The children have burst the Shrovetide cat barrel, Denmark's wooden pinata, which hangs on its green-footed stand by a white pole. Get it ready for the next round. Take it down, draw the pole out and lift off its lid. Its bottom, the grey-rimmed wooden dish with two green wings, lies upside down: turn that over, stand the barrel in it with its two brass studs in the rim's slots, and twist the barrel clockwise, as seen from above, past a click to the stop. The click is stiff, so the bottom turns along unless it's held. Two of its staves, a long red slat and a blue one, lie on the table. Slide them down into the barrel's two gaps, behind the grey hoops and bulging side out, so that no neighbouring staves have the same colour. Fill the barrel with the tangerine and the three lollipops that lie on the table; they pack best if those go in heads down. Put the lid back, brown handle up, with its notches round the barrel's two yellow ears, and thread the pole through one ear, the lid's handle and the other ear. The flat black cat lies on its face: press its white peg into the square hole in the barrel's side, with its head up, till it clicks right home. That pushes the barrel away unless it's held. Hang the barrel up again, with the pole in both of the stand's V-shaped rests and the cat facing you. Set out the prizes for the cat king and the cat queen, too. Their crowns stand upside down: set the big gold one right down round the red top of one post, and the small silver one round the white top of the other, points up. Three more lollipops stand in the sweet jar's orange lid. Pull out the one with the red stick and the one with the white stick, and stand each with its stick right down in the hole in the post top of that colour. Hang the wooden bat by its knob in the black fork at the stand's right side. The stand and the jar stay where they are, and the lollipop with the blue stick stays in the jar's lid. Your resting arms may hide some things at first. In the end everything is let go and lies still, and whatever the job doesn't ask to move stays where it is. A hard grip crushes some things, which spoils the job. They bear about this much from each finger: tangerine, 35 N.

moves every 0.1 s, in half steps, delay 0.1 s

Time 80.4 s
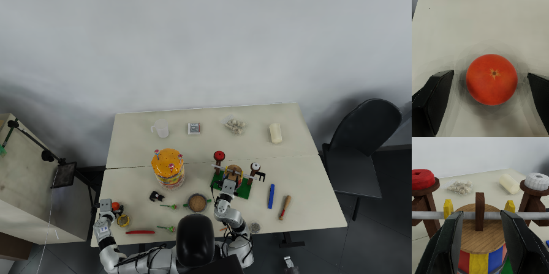C555 R531737363534510594594499466032e540762305 L387787344495566575600499508068e416742276

hold
hold
hold
L500502500500500500494
L500500500500500500494
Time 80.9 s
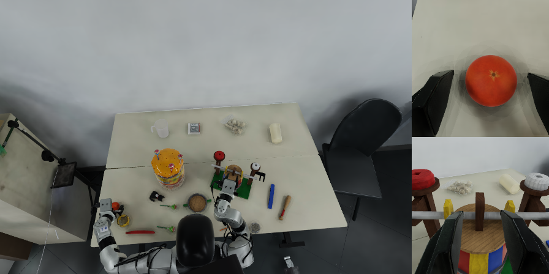C555 R531737363534510594594499466032e540762305 L387787344495566575600498508066e416742276

L500500500500500500487
L500498500500500500487
L500498500500500500487
L500498500500500500487
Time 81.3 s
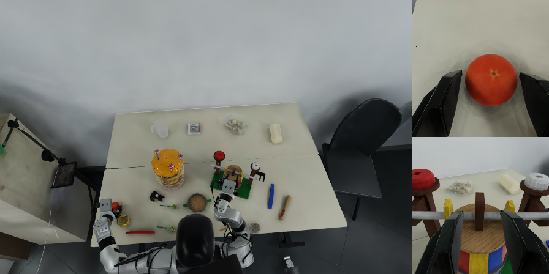C555 R531737363534510594594499466032e540762305 L387787344495566575600498508049e416742276

L500498500500500500487
L500500500500500500487
L500500500500500502487
L500498500500500502487
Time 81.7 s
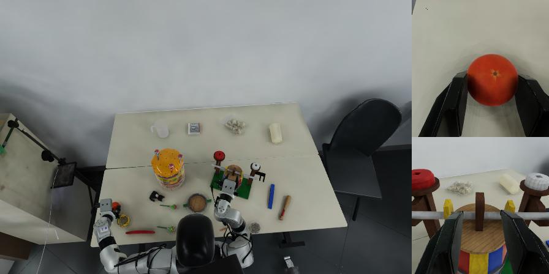C555 R531737363534510594594499466032e540762305 L387787344495566575600498508037e416742276

L500500500500500500494
L500500500500500500494
L504458500500502500494
L510420499500504500504
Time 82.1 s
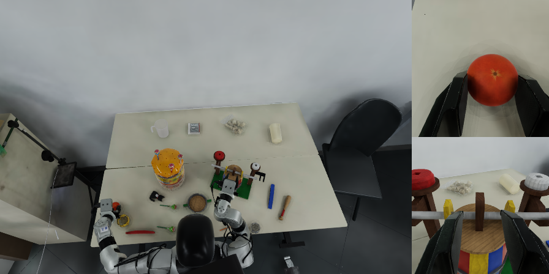C555 R531737363534510594594499466032e540762305 L387786344495566575600499507037e416740274

L544428497500514498500
L574452502504524496500
L582472503506528496500
L580474505508528498500
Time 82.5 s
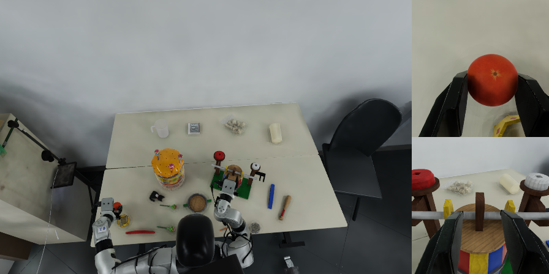C555 R531737363534510594594499466032e540762305 L396779341504568573600498497037e415735269

L582480501508528500500
L588486497506530498500
L562490498504520498500
L560490500504520498500
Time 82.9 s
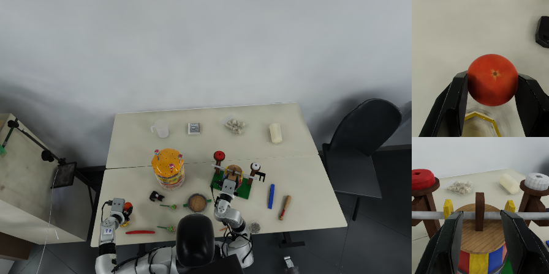C555 R531737363534510594594499466032e540762305 L410776340516567573598499479037e415733265

L568494494504522498500
L583498491502528498500
L558498493504520498500
L558496497504520498500
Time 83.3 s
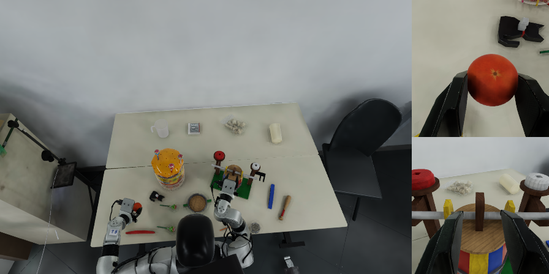C555 R531737363534510594594499466032e540762305 L422776339527566570594498466037e416733264

L568500496502522500500
L583502493500528500500
L558500495500520500500
L558500499500520500500
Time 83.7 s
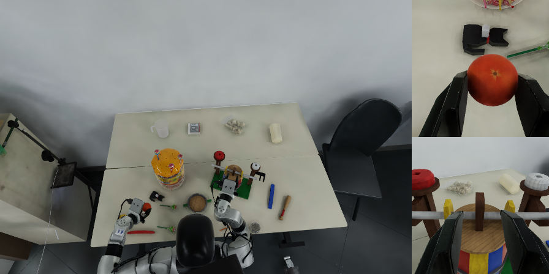C555 R531737363534510594594499466032e540762305 L433776339537565566588498453037e415733265

L568502502500524500500
L586502501500530500500
L560506498498520498500
L560506498496520498500
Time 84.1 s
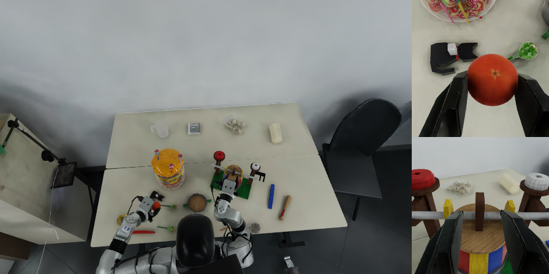C555 R531737363534510594594499466032e540762305 L445775340546565561580500440037e415733270

L568506502496524498500
L584506503496530498500
L556514493494518500500
L556518493492518500500
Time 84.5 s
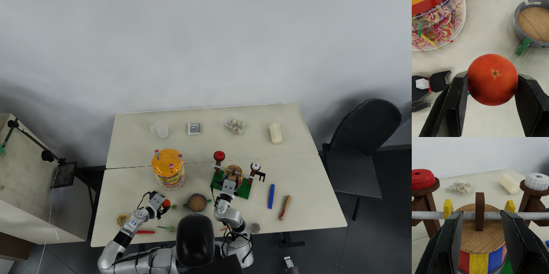C555 R531737363534510594594499466032e540762305 L457774342554564554570501429037e415734277

L566516500494522500500
L584508511498530498500
L554520497492520502500
L554518499492520502500
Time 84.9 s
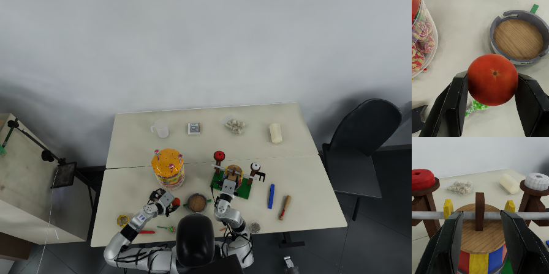C555 R531737363534510594594499466032e540762305 L469774344562564546559500420037e417739286

L562514508496522502500
L581508515498530500500
L552512505496520504500
L552514507498520504500
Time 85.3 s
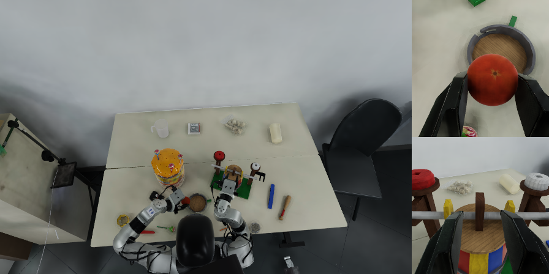C555 R531737363534510594594499466032e540762305 L480775346568564535547499412037e422743296

L558514509498522502500
L565508514500524500500
L544510509500516502500
L528520506500510500500
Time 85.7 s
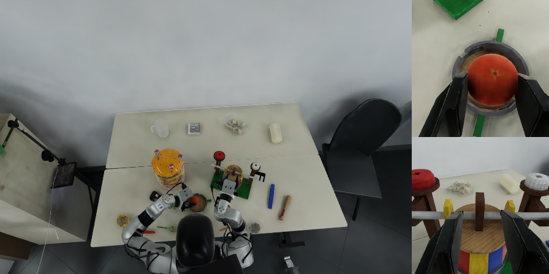C555 R531737363534510594594499466032e540762305 L489777347571565527537498407037e426745302

L518524503500506500500
L516522505502506498500
L514520501
L514516501
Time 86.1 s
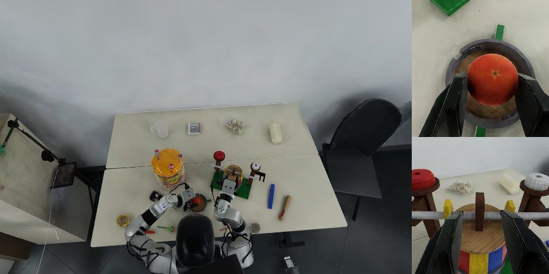C555 R531737363534510594594499466032e540762305 L490782347571566525535497406037e428747303

L514508501
L512506501
L512508501
L512510501
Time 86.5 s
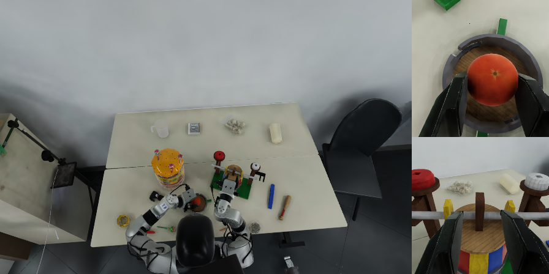C555 R531737363534510594594499466032e540762305 L490785347571566525535497406037e429748303

L512508501
L512502501
L512496499
L512494499
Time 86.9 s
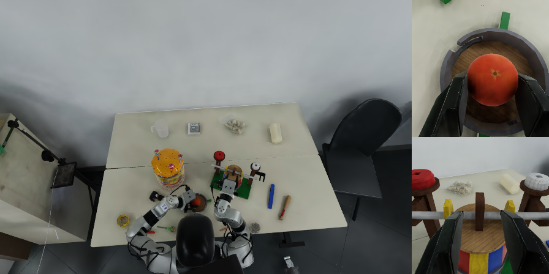C555 R531737363534510594594499466032e540762305 L490787348571566525535498406037e429749303

L512494499
L512494499
L510496501
L506496500
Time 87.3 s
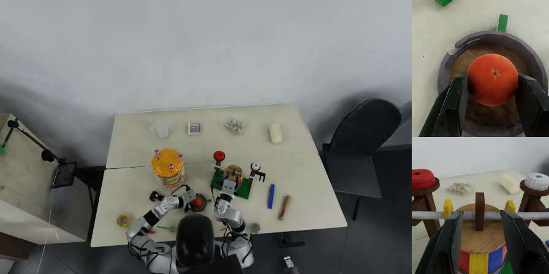C555 R531737363534510594594499466032e540762305 L491786347571566524534497406037e430749303

L504496500
L502496502
hold
hold
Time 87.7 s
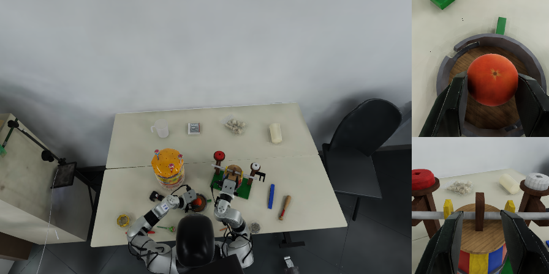C555 R531737363534510594594499466032e540762305 L492786348572565524534498406037e430749303

hold
hold
L500500500500500500518
L500500500500500500518
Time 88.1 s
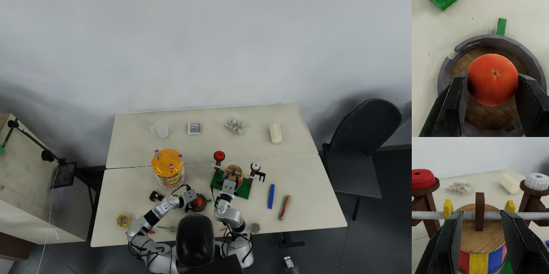C555 R531737363534510594594499466032e540762305 L492786348572565524534498406043e430749303

L500500500500500500511
hold
hold
hold
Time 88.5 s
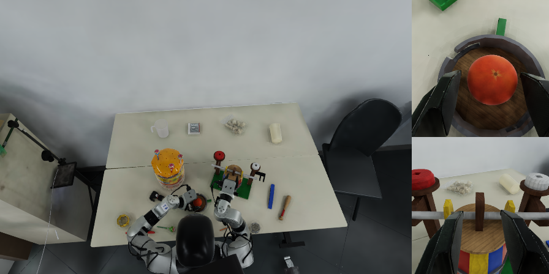C555 R531737363534510594594499466032e540761305 L492786347572565524534498406054e430749303

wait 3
R505508516500500502500
R508516535502502504500
R514518541 L488484495
R514514537 L477466491
R514508533e496502500 L457468485500508496492
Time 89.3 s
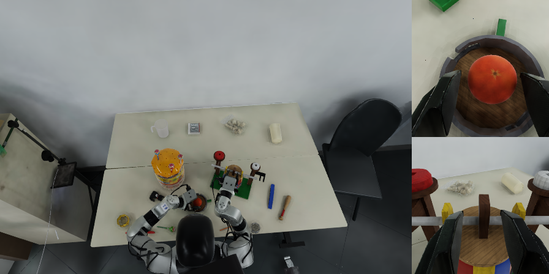C555 R532739369534510594594501466032e542761305 L491783347572565525533499406054e428748302

R514508531e494500502 L441482485500514494492
R515502519 L456494491502510494495
R512498509 L458504498502510496489
R506496502 L458510498502510496489
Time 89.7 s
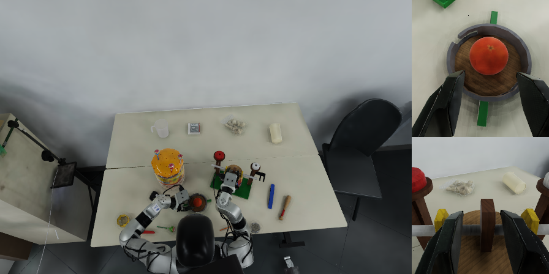C555 R533741373534511594594501466032e542761305 L484781344577562519526497403042e424745298

R504496500 L450514499502510498494
R504496500 L460510500502506498500
R504496500 L470514500502504498500
L476520499500504500500
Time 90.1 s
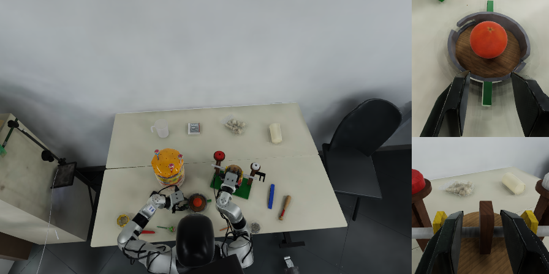C555 R534740373534511593594501465032e542761305 L479783344579559515520498402036e423745297

L478520501
L490520499
L500520498
L502522498
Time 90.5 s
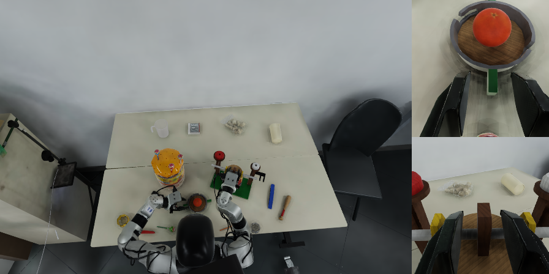C555 R534740373535510593594501465032e542761305 L477785344579559514518499402036e423746296

L502522498
L498516498
L496512498
L496508498
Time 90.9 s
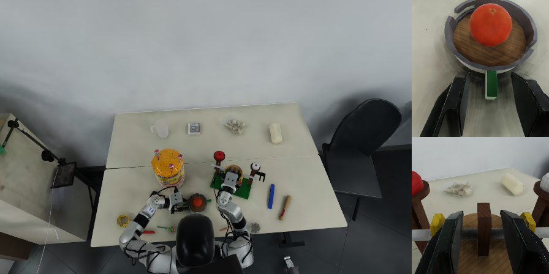C555 R534740373535510593594501465032e542761305 L478787344579559513518498402036e424747297

L496508498
L496508498
L496506498
L496504500
hold
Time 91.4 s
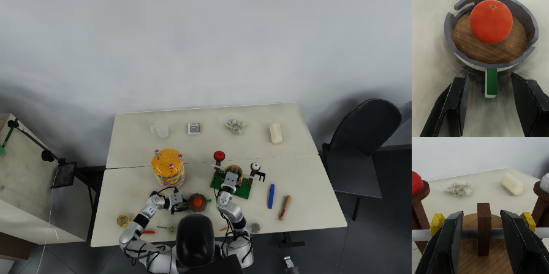C555 R534740373535510593594501465032e542761305 L478787344579560513518498402036e424747297

hold
hold
hold
R498502500500498502468 L498500500500500500464
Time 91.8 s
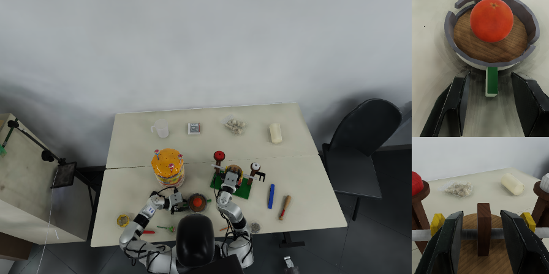C555 R534740373535510593594501465032e542761305 L478788344579560513519498402036e424747297

R498502500500500502468 L500500500500500500464
R500502500500500502482 L500500500500500500479
R500502500498500500491 L500500500502500500493
R500502500498500500491 L500500500502500500493
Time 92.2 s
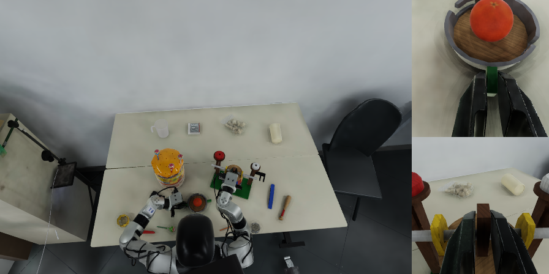C555 R534740373534510593594501465010e542761305 L477788344579560514519498402009e424747296

R500502500500500500491 L500500500500500500493
R498482496
R496462492
R486460469500496500491
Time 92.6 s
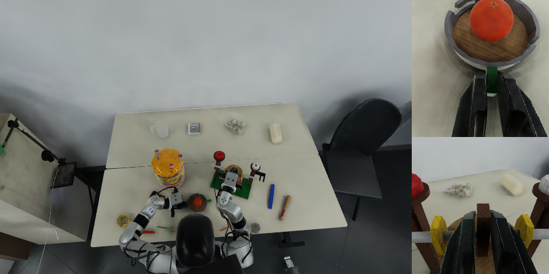C555 R534738372535511593594501465010e540761306 L478788344579559514519498402009e424748296

R479466449
R469476444500482498491e452504503
R463476454502470498491e460500506
R460478462502460496491
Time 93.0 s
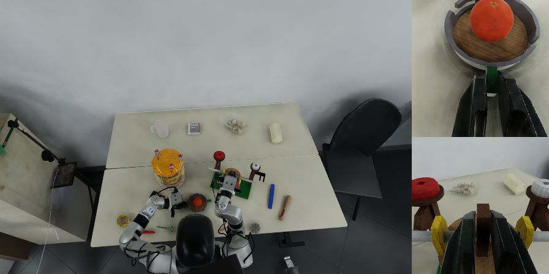C555 R529734364527512596596502473010e535761308 L478788344579559514519498402009e424748296

R458482467506454494491
R467484476502468496491
R465486474498466496491e685432497
R452486469494462500491e671422496
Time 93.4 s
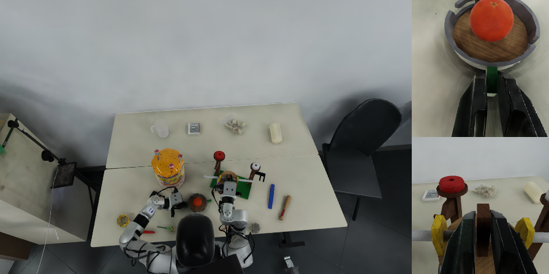C555 R526729360508506599600497492010e541758307 L477788344579560514519498402009e424747296

R436500462488452507491
R430502464487448515491
R452490469496454506491
R462484472500458502491e533480482
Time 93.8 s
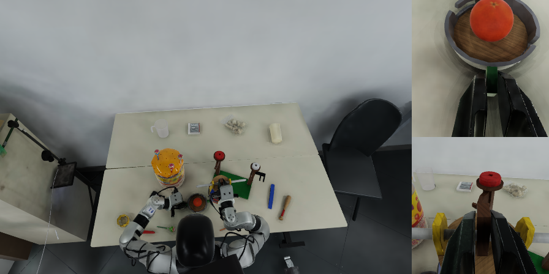C555 R515730354479513597598499521010e559749306 L477788344579560514519498402009e424747296

R457486473502454502491e531482480
R455486473504454500491
R455488479504454502491
R459488486502456502491
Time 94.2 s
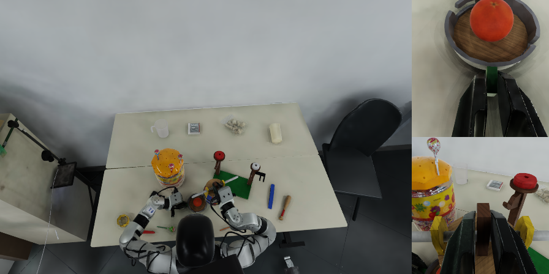C555 R506729348451513586587499550010e563747303 L477788344579560514519498402009e424747296

R464496498500460500491e506494496
R468498506500462500491e504496500
R467500510502462500491
R465504512500462502491
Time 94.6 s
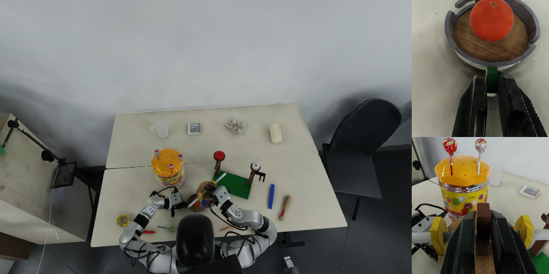C555 R498730346429515569569499572010e563747303 L477788344579560514519498402009e424747296

R465504514500462502491
R465506516500462500491
R481502515500478500491
R483502515500480500491
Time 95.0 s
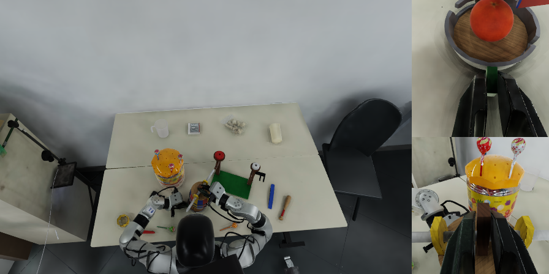C555 R491732347415516550551500586010e560748306 L477788344579560514519498402009e424747296

R479498509502476502491
R479496513502476504491
R489492511504488504491
R491492510502490504491
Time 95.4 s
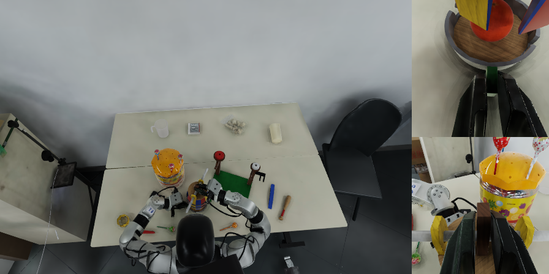C555 R488734347409517537538502593010e559748309 L477788344579560514519498402009e424747296

R490490507504488504491
R487488509504486504491
R487490511504486504491
R487490509504486504491
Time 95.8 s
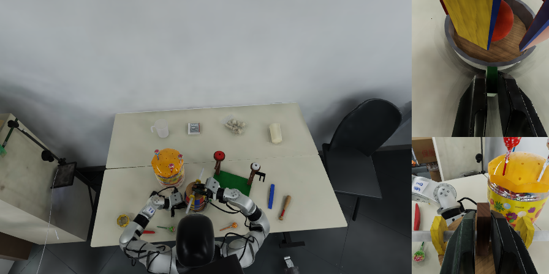C555 R485734347406517528529502596010e558747310 L477788344579560514519498402009e424747296

R491490510504490504491
R498488508504496504491
R500486508
R502482508504502504491
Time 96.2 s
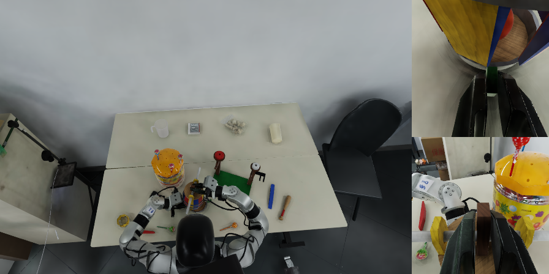C555 R484735347404518523524503597010e557746311 L477788344579560514519498402009e424747296

R502482508504502504491
R504482506504502504491
R504484508504504504491
R504486506504502504491
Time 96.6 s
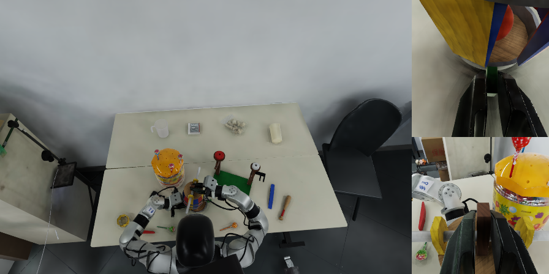C555 R484734348404517524524502597010e557746312 L477788344579560514519498402009e424747296

R502490504
R500494502
hold
hold
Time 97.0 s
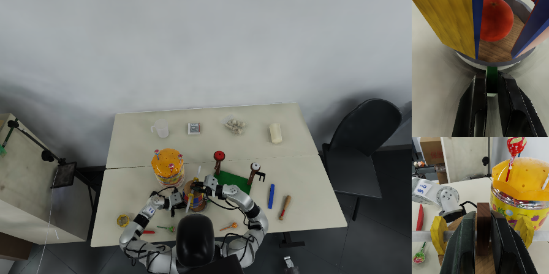C555 R484733348404515524525501597010e557746311 L477788344579560514519498402009e424747296

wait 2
R510502499
R520504497
R524508497500502500491
R522510495
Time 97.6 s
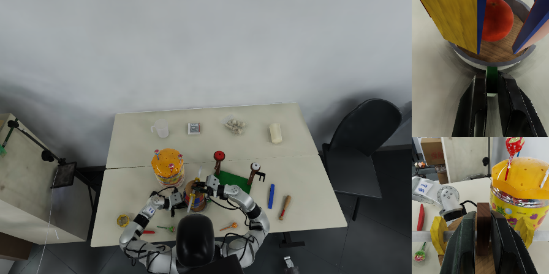C555 R487734348404515525525502597010e558746310 L477788344579560514519498402009e424747296

R514512495
R510514497
R506512496
R502514496
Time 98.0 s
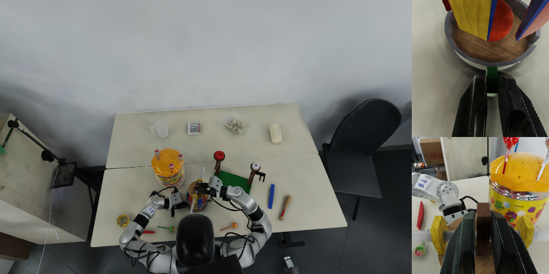C555 R489736348404514525526502597010e560747308 L477788344579560514519498402009e424747296

R500518496
R500520498
R498516496
R498510496
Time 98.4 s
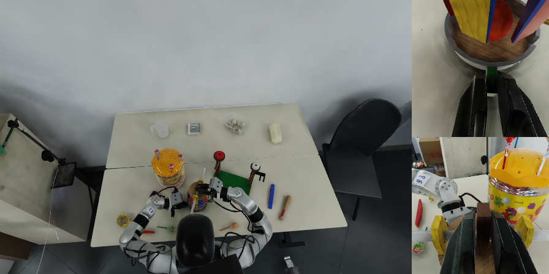C555 R489738348404514525526501597010e560748306 L477788344579560514519498402009e424747296

R498508498
R500508498
R500506496
R500506498
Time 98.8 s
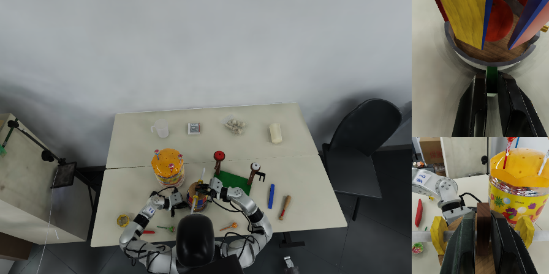C555 R489738348404514525525501597010e560748306 L477788344579560514519498402009e424747296

R500506498
R500504498
hold
hold
